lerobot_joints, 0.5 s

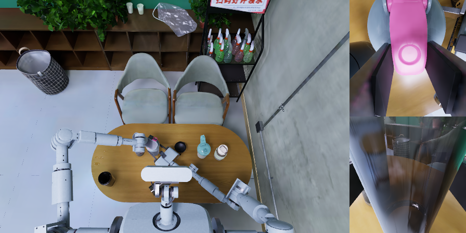R joints -22 93 34 -42 9 -23 8, 535 128 128, 65 74 -14, 75 -66 1, 81. L joints -52 78 37 -96 -82 50 -60, 511 142 232, 16 -6 -99, -45 -89 -2, 32. Camera 65 -22 1526, 46 0 -89, 1 -100 0
{"right_j1.pos": -22.3, "right_j2.pos": 93.1, "right_j3.pos": 33.6, "right_j4.pos": -42.1, "right_j5.pos": 9.2, "right_j6.pos": -23.3, "right_j7.pos": 8.0, "right_grip.pos": 92, "left_j1.pos": -51.9, "left_j2.pos": 77.5, "left_j3.pos": 37.2, "left_j4.pos": -95.9, "left_j5.pos": -81.9, "left_j6.pos": 49.6, "left_j7.pos": -60.5, "left_grip.pos": 37}

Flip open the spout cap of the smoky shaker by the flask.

{"right_j1.pos": -22.2, "right_j2.pos": 93.1, "right_j3.pos": 33.9, "right_j4.pos": -42.2, "right_j5.pos": 9.3, "right_j6.pos": -23.5, "right_j7.pos": 7.8, "right_grip.pos": 46, "left_j1.pos": -52.8, "left_j2.pos": 81.0, "left_j3.pos": 33.7, "left_j4.pos": -87.4, "left_j5.pos": -95.3, "left_j6.pos": 56.5, "left_j7.pos": -49.2, "left_grip.pos": 33}
